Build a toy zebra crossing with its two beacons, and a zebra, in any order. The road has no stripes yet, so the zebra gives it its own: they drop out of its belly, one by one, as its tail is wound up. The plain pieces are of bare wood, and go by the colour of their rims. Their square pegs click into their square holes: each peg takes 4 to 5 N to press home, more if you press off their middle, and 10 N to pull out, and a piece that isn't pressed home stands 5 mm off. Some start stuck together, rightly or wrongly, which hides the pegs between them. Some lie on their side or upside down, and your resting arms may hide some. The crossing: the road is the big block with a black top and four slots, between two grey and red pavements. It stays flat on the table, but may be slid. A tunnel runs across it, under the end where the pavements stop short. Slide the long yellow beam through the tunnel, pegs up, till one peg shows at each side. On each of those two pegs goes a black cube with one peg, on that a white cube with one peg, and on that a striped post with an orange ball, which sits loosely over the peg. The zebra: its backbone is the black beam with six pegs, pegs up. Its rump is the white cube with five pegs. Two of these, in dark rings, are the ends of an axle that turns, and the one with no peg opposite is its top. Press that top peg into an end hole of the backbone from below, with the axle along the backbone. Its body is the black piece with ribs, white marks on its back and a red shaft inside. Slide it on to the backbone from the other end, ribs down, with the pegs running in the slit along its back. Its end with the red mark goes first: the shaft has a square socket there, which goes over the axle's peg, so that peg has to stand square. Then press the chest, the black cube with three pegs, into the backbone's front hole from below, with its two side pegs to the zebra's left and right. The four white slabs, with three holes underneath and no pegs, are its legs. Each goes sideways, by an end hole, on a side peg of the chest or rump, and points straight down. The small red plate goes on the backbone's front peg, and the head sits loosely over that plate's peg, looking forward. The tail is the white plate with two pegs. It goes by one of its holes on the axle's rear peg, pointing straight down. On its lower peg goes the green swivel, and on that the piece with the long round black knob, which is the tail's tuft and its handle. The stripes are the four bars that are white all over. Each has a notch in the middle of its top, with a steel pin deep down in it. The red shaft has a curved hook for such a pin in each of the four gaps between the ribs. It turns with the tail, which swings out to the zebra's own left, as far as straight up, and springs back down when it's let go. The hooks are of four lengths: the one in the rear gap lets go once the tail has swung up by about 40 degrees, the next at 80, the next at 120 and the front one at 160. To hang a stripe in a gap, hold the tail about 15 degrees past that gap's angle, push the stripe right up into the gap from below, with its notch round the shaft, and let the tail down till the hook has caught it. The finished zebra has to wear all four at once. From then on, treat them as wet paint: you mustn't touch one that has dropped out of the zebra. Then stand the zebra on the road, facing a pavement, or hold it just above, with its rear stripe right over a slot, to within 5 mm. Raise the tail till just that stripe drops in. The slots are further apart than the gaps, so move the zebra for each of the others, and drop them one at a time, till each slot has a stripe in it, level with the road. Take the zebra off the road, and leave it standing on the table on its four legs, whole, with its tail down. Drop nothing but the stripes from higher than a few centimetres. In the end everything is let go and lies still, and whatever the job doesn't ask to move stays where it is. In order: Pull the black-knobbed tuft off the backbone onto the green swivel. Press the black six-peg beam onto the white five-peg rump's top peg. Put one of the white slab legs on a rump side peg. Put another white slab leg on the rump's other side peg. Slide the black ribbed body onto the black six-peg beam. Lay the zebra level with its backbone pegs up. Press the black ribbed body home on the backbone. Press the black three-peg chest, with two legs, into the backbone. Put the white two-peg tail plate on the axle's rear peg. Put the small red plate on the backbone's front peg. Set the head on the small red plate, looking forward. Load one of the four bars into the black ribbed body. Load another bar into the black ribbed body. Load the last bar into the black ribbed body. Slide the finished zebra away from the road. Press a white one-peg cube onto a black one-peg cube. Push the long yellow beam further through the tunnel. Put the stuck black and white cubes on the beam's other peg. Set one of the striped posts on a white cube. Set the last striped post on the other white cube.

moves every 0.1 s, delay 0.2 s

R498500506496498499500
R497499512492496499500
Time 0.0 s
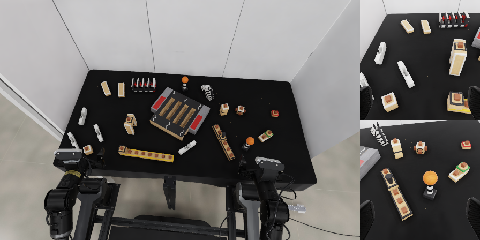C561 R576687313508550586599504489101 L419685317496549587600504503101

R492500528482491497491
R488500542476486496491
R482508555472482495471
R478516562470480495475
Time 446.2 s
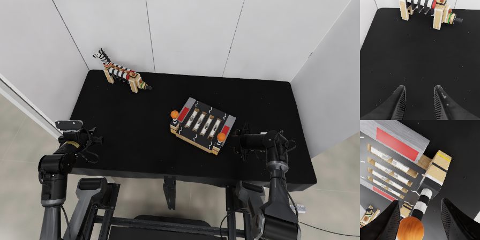C561 R559697334464585539504543410045 L421674332500562579600500500030

R515474499524468467500
R516472500524468466500
R515471500524469465500
R515470500524469464500
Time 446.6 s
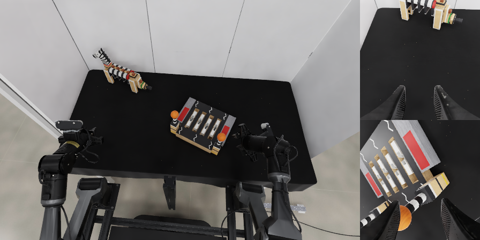C561 R563690333477584550550554432045 L421674332500562579600500500030

R516469499524471464500
R516467499524471463500
R516468497523473462500
R516469497523474461500
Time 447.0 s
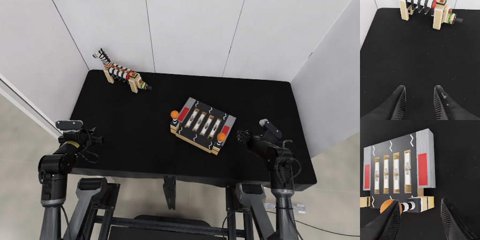C561 R568682331489576564585540467045 L421674332500562579600500500030

R513475497520479467500
R511481498516484472500
R506490499510490482500
R503495501506494489500
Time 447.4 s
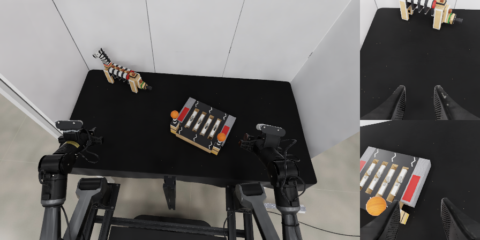C561 R572674330497563578599510496045 L421674332500562579600500500030

R500496501503497495500
R499497502502498498500
R499497501
R498496501
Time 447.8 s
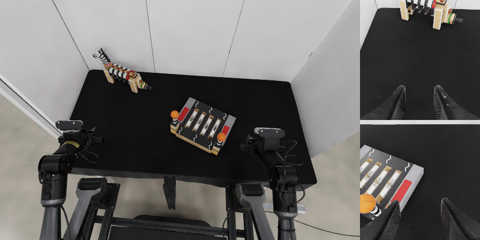C561 R573673329499561580600501500045 L421674332500562579600500500030

R499497501
R499498501
R500498501
hold
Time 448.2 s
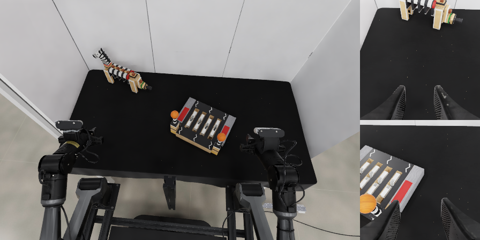C561 R573673330499560580600500501045 L421674332500562579600500500030

hold
hold
hold
hold
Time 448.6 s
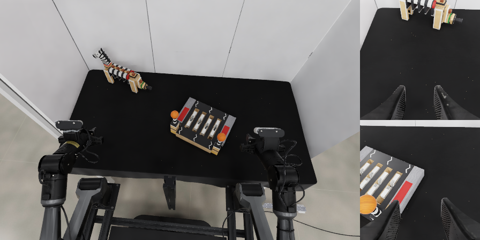C561 R573673330499559580600500501045 L421674332500562579600500500030

hold
hold
hold
hold
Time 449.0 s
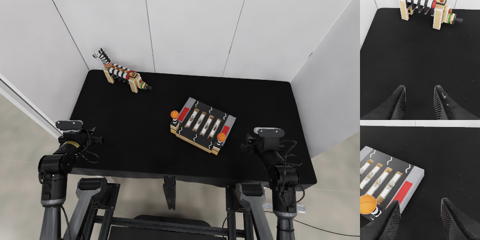C561 R573673330499559580600500501045 L421674332500562579600500500030

hold
hold
hold
hold
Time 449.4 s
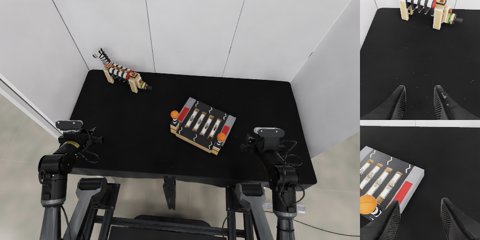C561 R573673330499559580600500501045 L421674332500562579600500500030

done
